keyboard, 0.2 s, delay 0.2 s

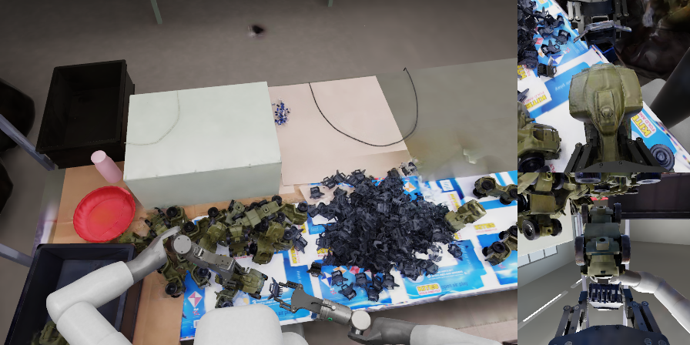R 55 1128 190, -93 13 35, -35 1 -94, 42. L -76 1167 240, 75 60 -29, -36 0 -93, 25. Camera 1352, -1 87 49, 100 1 0

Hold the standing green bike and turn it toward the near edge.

R> a1 f1 w1 e1 j2 x42 L> r1 s1 x25
